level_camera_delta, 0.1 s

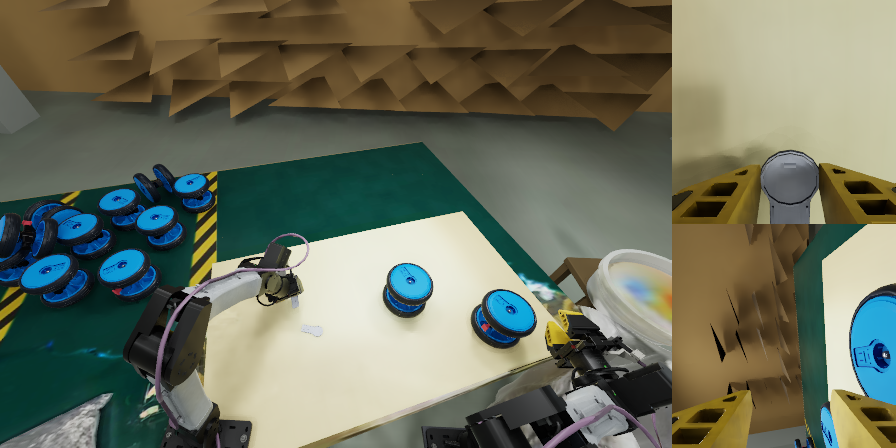R 534 618 280, 0 15 99, -3 99 -15, 44. L -124 791 445, 27 90 34, 90 -36 24, 31. Camera 842, 1 73 68, 100 -2 0

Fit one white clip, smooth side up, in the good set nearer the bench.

R500500500500500500499 L535450514533538492496
